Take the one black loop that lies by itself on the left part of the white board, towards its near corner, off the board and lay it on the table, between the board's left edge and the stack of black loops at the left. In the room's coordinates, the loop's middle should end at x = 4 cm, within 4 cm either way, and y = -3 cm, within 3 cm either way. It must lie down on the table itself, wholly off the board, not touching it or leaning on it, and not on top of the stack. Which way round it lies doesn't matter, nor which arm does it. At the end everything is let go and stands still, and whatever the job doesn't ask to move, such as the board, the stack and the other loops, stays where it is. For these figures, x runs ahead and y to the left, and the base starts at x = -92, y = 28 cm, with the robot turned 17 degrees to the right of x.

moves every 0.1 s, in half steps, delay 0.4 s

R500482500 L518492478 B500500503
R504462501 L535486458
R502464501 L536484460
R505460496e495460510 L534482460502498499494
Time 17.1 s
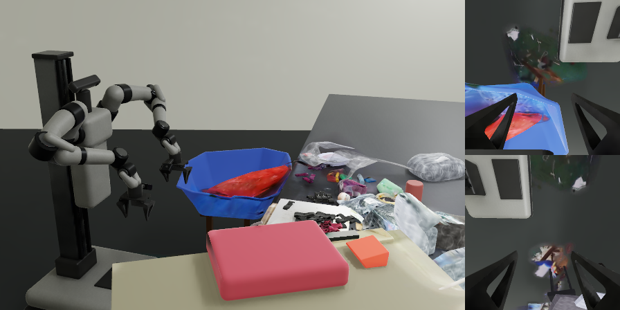C520 R404727690499600501596501472090e338639652 L434724773502600499405503530089e398639842

R501458498e491454513 L537480457502496501494e537496455
R509448495 L548474446e539494449
R509464495 L532478459
R501466498 L527480465
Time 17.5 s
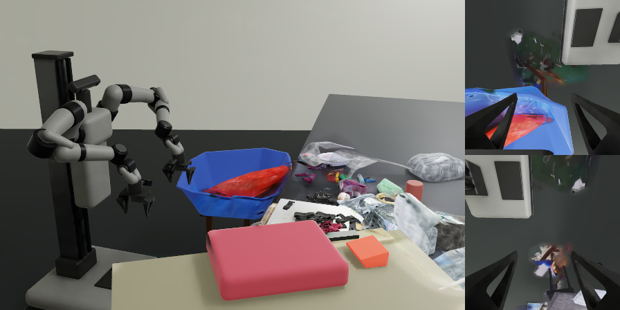C520 R404723691499600502596502473090e337636652 L438722766501600498405502530088e403641837

R502456501e490462514 L535476462
R506446500e487454519 L548468452
R509462495 L531474464
R506454498 L537464457502498499494
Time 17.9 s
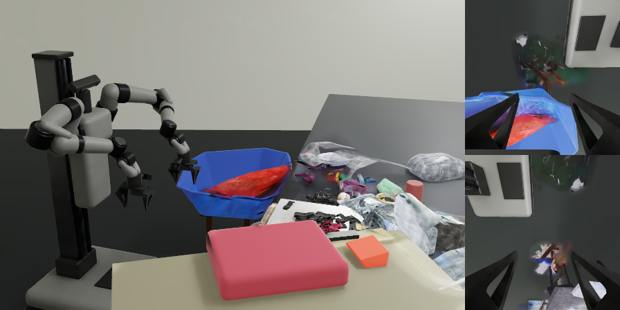C520 R404716690499600501596501472090e335629654 L445718757501600498404502530083e410641829

R499440502 L553448442502496501494
R504424499 L565418430501498498493
R506420498e472452525 L552404430
R502424499e471454528 L536396454501500498495
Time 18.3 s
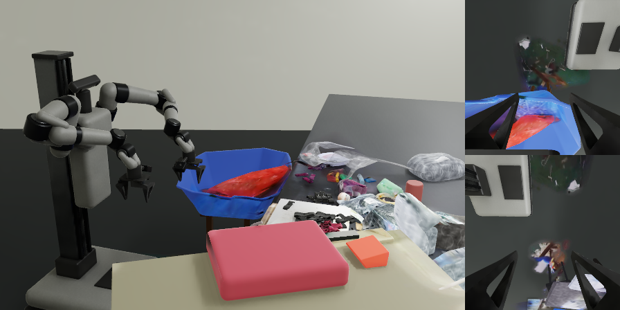C520 R404707690500600501596500472090e333623656 L451713749499600499404500529082e414640821

R505420496 L527388471
R506448500 L515428487
R506478500 L510474497e493470490
L501506504e494486495
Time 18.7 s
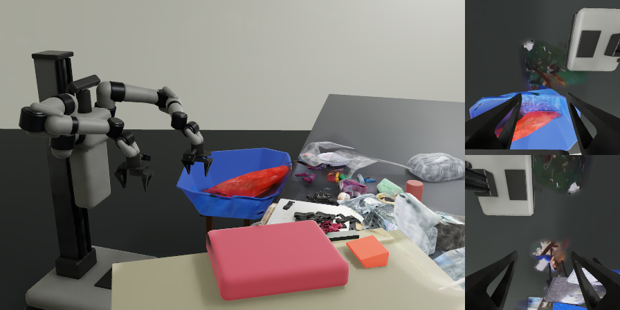C520 R404695690499600502596502472090e328617659 L461698737498600500404498527073e417635810

L502508508
L506500505
L505500503
L505500503
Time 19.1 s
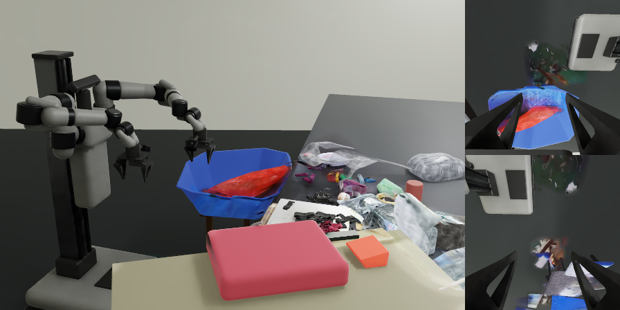C520 R404687690500600501596500473090e325613662 L464685734500600499404500527071e416627805

L505500503
hold
B505500498
B510499497
B515499497
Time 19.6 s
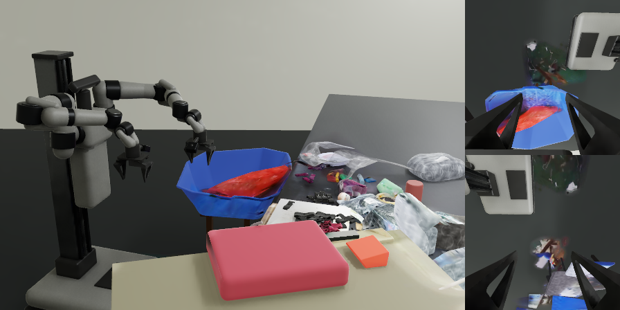C520 R404687690500600501596501472090e325613662 L464686735499600500404499527071e416627805

B518498497
B519498497
B519497496
B519497496
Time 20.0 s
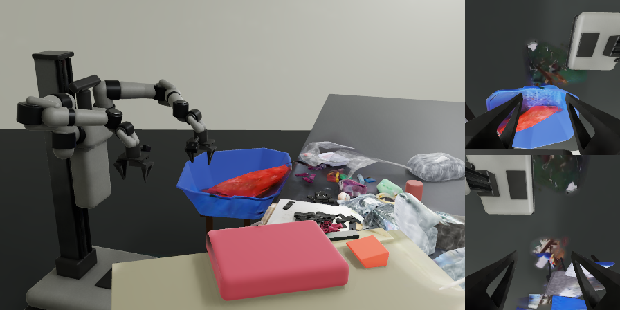C520 R405687690500600501596501472090e326613661 L465686734500600500404500527071e417627805

B519497496
B519497496
B519497496
B519498496
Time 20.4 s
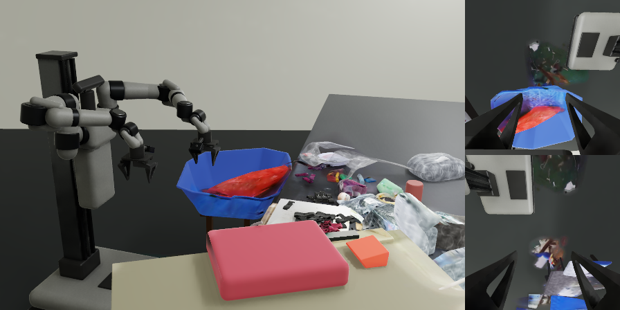C520 R409687688500600501596501472090e330613660 L470686732500600500404500527071e422627803

B519498496
B519498496
B519497496
B518497496
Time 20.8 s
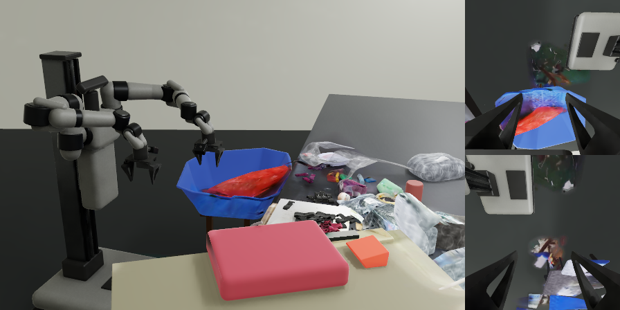C520 R413687685500600501596501471090e334613658 L474686729500600500404500528071e427627800

B518497496
B519497496
B519498496
B519498496
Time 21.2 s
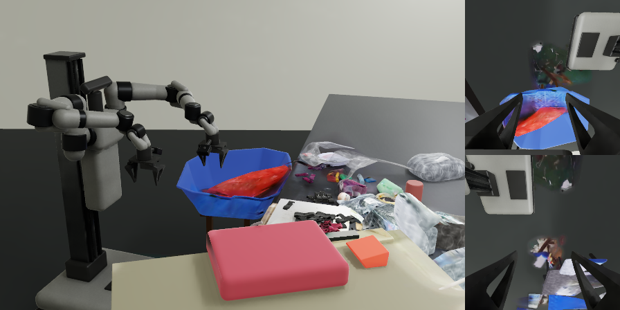C520 R417687683500600501595501470090e337613656 L478686726500600500404500529071e432627797

B519498496
B519497496
B519497496
B519497496
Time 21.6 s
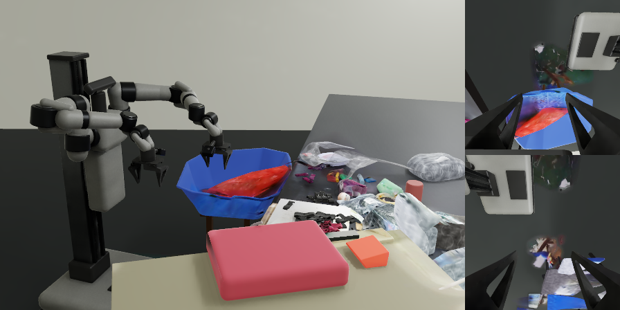C520 R421687680500600501595501469090e341613654 L482686722500600500404500530071e436627794

B519497496
B519497496
B519497497
B519498496
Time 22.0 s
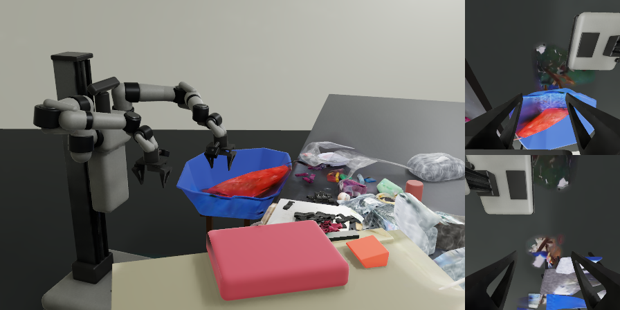C520 R425687677500600501595501468090e344613652 L486686719500600500405500530071e441627792

B519498496
B519498496
B519497496
B519497496
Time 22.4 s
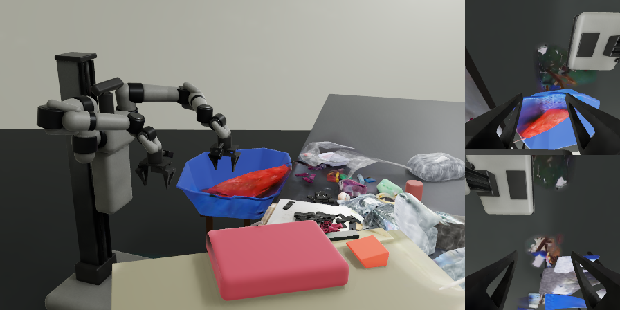C520 R428687674500600501595501468090e348613650 L491686716500600500405500531071e446627789

B519497496
B518497496
B518498496
B518498496
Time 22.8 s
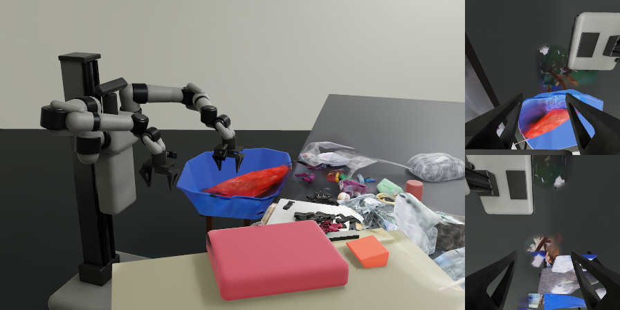C520 R432687672500600501594501467090e352613648 L495686713500600500405500532071e451627786

B519498496
B519497496
B519497496
B519497496
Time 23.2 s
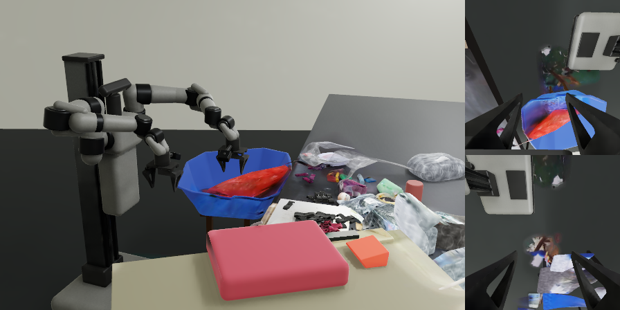C520 R436687669500600501594501466090e355613646 L499686709500600500406500533071e455627783

B519498497
B519498496
B519498496
B519497496
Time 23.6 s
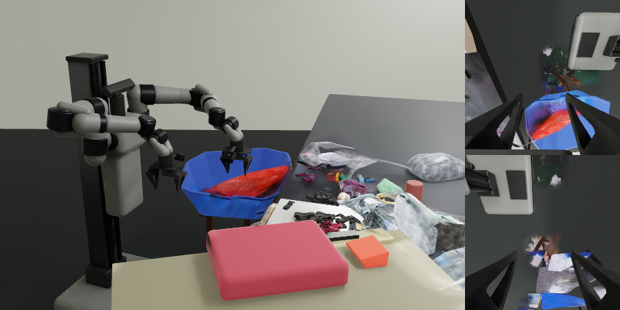C520 R439687666500600501594501465090e359613644 L503686706500600500406500534071e460627780

B519497496
B519497496
B519497496
B519498496
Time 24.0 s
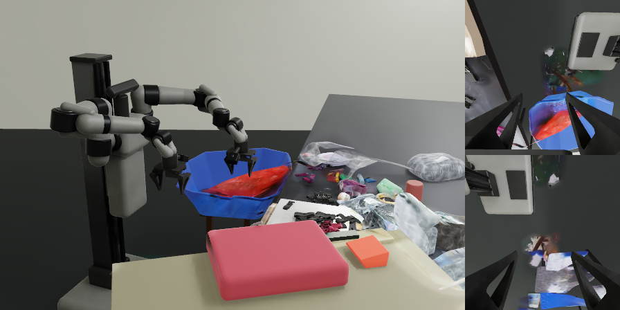C520 R443687664500600501594501465090e362613642 L506686703500600500406500534071e464627778

B519498496
B519498496
B519497496
B519497496
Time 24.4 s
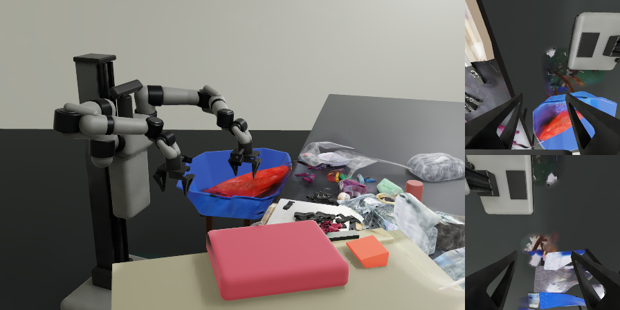C520 R446687661500600501593501464090e365613640 L510686700500600500406500535071e469627774

B519497496
B519497496
B519498496
B519498496
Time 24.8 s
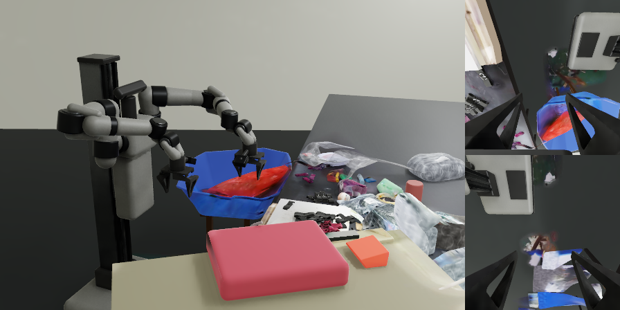C520 R450687658500600501593501463090e369613638 L514686696500600500407500536071e473627771

B519498496
B519497496
B519497496
B519497497
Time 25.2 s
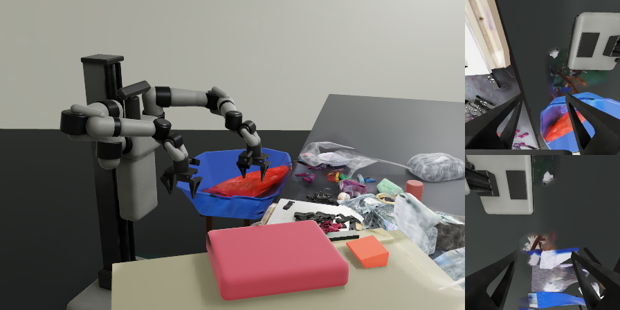C520 R454687655500600501593501462090e373613635 L519686692500600500407500537071e478627768

B519497496
B519498496
B519498496
B519498496
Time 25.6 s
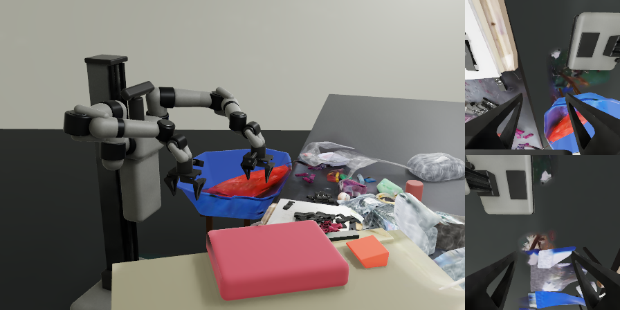C520 R458687652500600501592501461090e376613633 L523686689500600500407500538071e483627765

B519497496
B519497496
B518497496
B518498496
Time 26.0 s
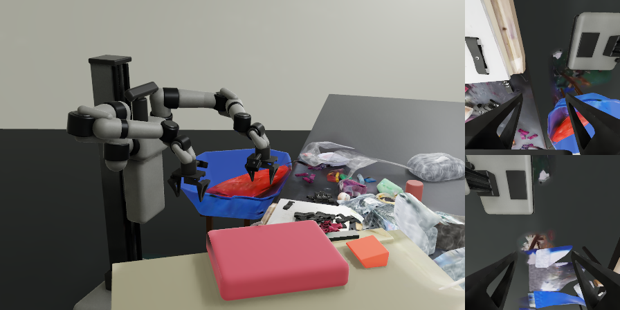C520 R461687649500600501592501460090e379613631 L527686685500600500408500538071e488627761

B519498496
B519498496
B519497497
B519497496
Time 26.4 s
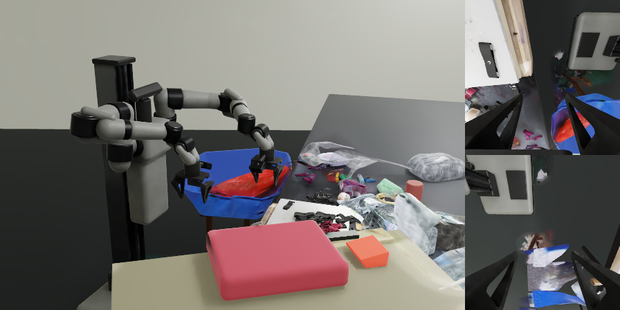C520 R465687646500600501592501460090e383613628 L530686682500600500408500539071e492627758

B519497496
B519497496
B519498496
B519498496
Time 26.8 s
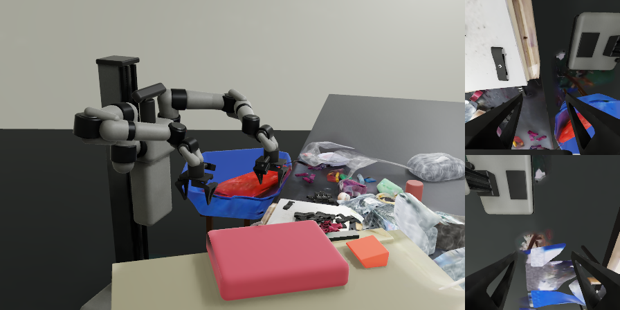C520 R468687643500600501591501459090e386613626 L534686678500600500408500540071e496627755

B519498496
B519498496
B519497496
B519497496
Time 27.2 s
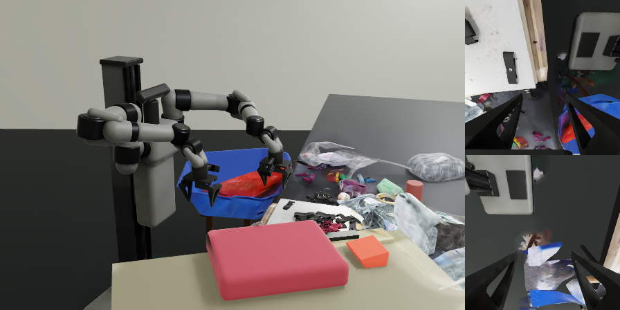C520 R471687640500600501591501458090e389613624 L538686675500600500409500541071e500627752

B519497496
B519497496
B519498496
B519498496
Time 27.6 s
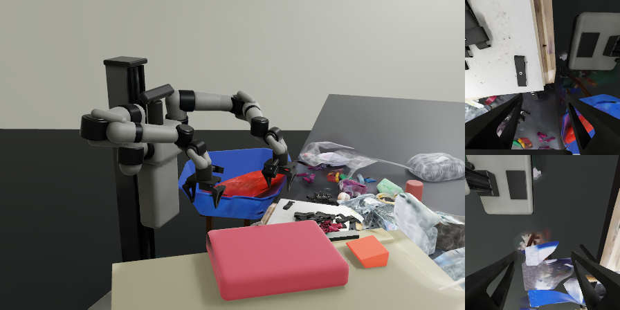C520 R475687637500600501590501457090e393613621 L542686671500600500409500542071e505627748

B519498496
B519498497
B519497497
B514498497
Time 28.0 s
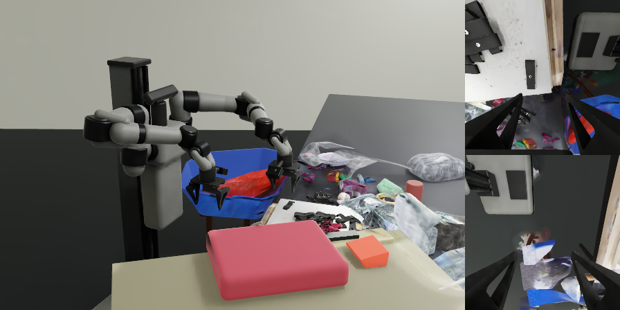C520 R478687634500600501590501457090e396613619 L545686668500600500409500542071e509627745

B509498498
hold
hold
hold
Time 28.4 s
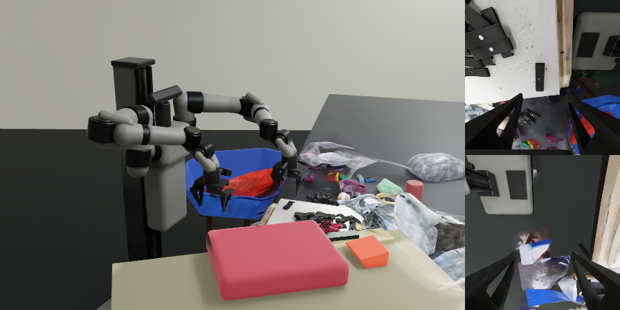C520 R482687631500600501590501456090e399613617 L549686664500600500410500543071e514627742

hold
L496516497500500500485
L495530496500502500485
L492550493500504500477
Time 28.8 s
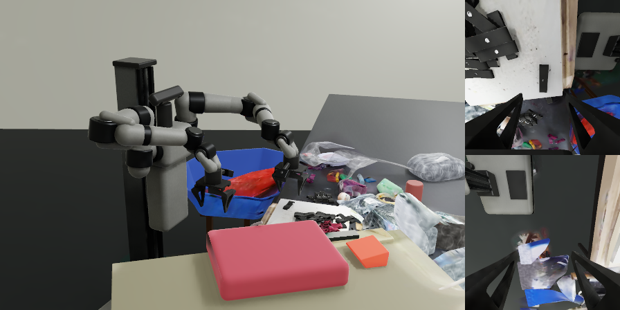C520 R483687630500600501590501456090e400613616 L550686663500600500410500543071e515627741

L488566495501504502487
L489548497501504502493e503510492
L494528496e498500492
L498514496
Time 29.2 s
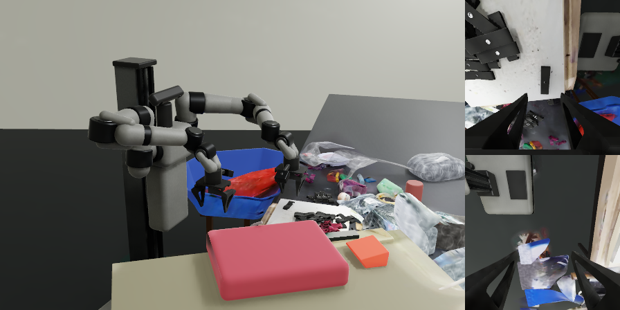C520 R483687630500600501590501456090e400613616 L551689662501600499410501544051e516628740

L500510496
L497512499
L497510499501500502470
L497508499501500502470
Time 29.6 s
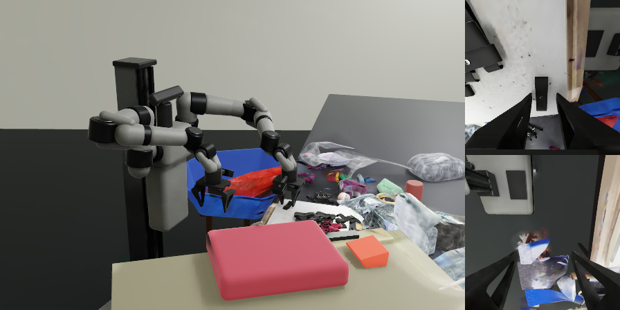C520 R483687630500600501590501456090e400613616 L549698662500600501411500545040e516631739

L499504498501500502482
L499504498501500502494
L498504501499500503494
L497502499498500501494
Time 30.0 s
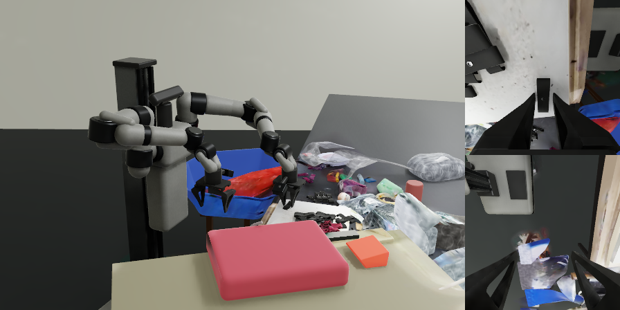C520 R483687630500600501590501456090e400613616 L550699661501600500411501545023e517631739

L505470506
L513436512
L511444512
L511464503
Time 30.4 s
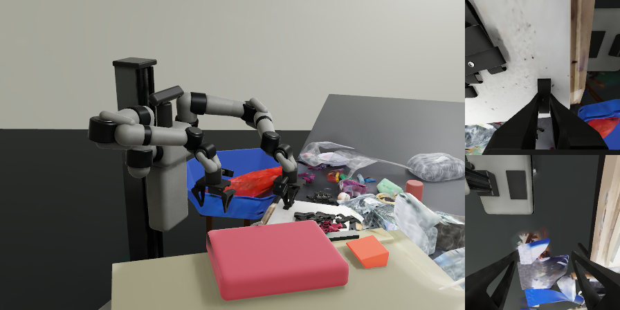C520 R483687630500600501590501456090e400613616 L550699661500600500411500545017e516631739

L502494504
L497502504
hold
L497500504
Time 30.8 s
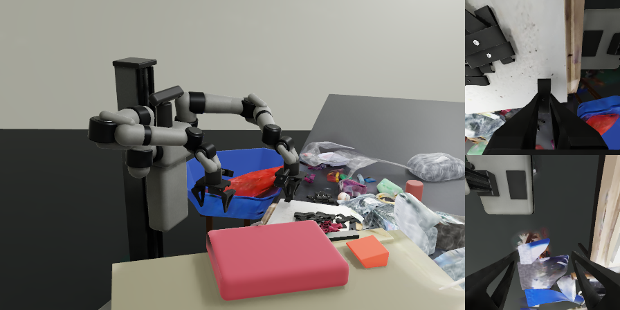C520 R483687630500600501590501456090e400613616 L551692662500600500411500546017e516628740

L499500503
hold
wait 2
L523498519500516500490
L547498539500530500490
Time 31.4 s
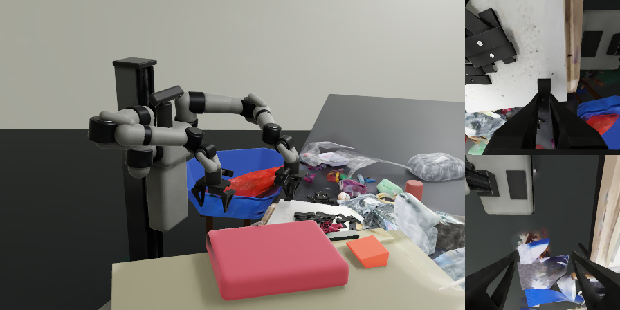C520 R483687630500600501590501456090e400613616 L551691662500600499411501546017e515627741

L547500539502520499504
L551502541501518497500
L552498536499528498490e496494522
L550498537499524498490e493490517
L557502545501522497504
L553506538499530498500
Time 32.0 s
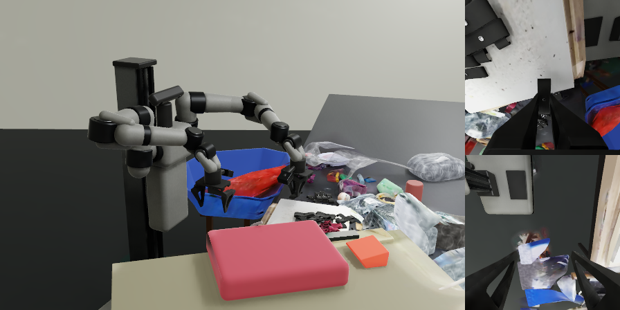C520 R483687629500600501590501456090e400613616 L557692668498600500419499559017e515627746

L547510534499524498490
L535538529501522497490
L523554519502526499504
L517558511500526500500
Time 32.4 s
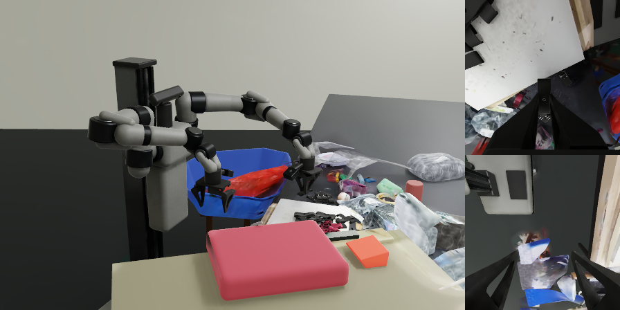C520 R483687629500600501590501456090e400613616 L567692675499600500432499574017e515627749

L511532503497514499490e503508492
L504522494496512497490e501502488
L504518491498514496504
L502524490499514498500
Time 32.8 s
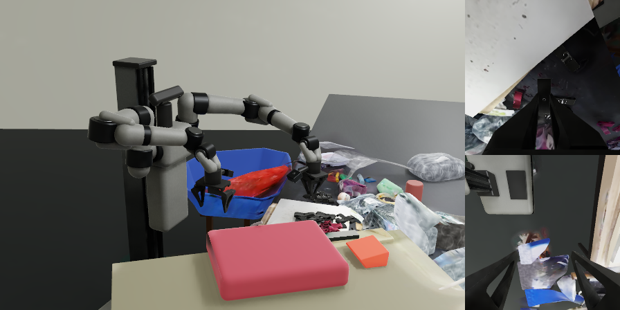C520 R483687629500600501590501456090e400613616 L573699681499600501446498584017e516631750

L502526495499510498500
L501522497499508498490
L503516496499508498490
L504514495499508498504
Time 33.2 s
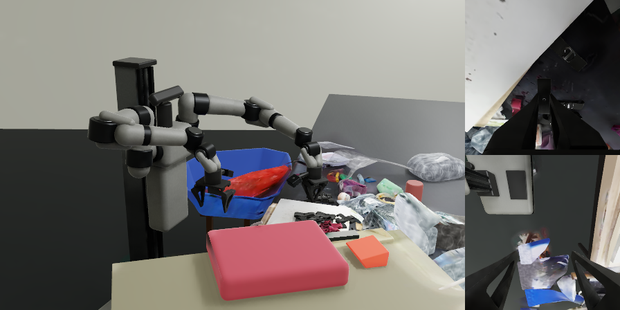C520 R483687629500600501590501456090e400613616 L574704681499600500454499589017e516633749

L502514495499506498500
L502512495499506498490
L504512494498508496490
L504510494497504499504
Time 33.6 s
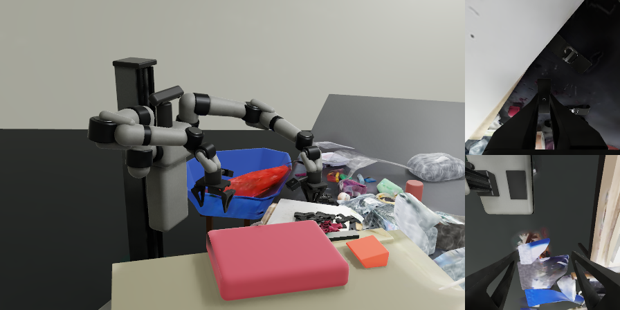C520 R483687629500600501590501456090e400613616 L574708681499600501458499591016e517635748

L502504495
L500504496
L501504497499502498490
L501504497
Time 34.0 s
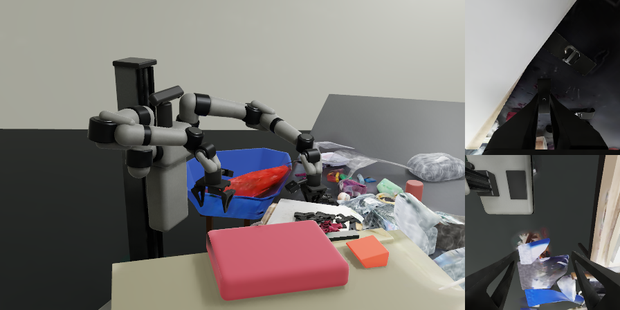C520 R483687629500600501590501456090e400613616 L574710681499600501462499592016e517636748

L500502496499502498504
L500502496
L501502497499500498490
L501502497500500500515
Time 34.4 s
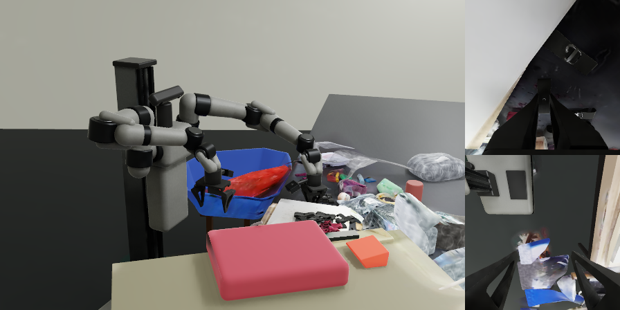C520 R483687629500600501590501456090e400613616 L574710681499600501462499592017e517636748

L499500498500500500515
L497498499500500500514
L500492500
L499458498
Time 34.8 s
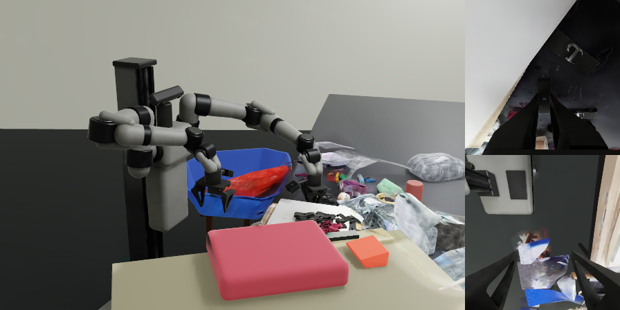C520 R483687629500600501590501456090e400613616 L574710681500600500462500592017e517636748

L499426498
L496390502500500500512
L496366505499500498512
L496410505499500498507
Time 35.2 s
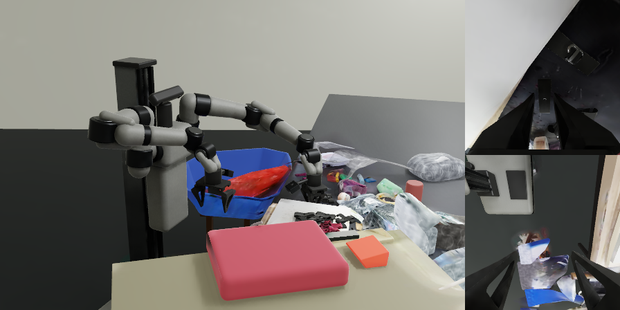C520 R483687629500600501590501456090e400613616 L574710681500600500462500593031e517635748

L499462503
L497496504
L496502505
L496496502
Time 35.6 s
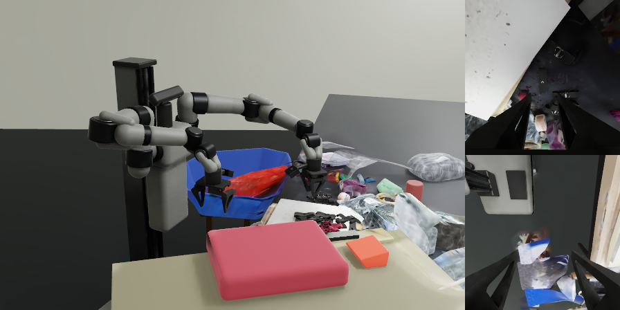C520 R483687629500600501590501456090e400613616 L573693681500600500462500593042e516629750

L497496504e496488497
L496496502
L503492501
L503490496
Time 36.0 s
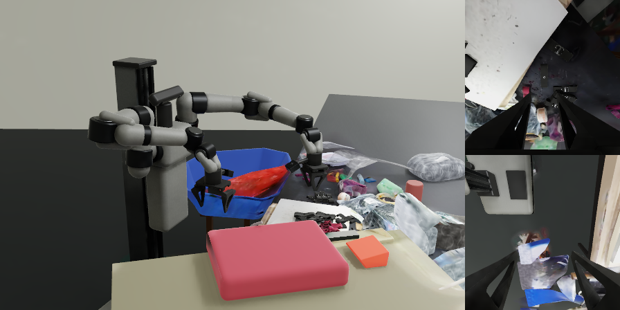C520 R483687629500600501590501456090e400613616 L573690681501600499462501593042e515627750

L503494496
hold
hold
hold
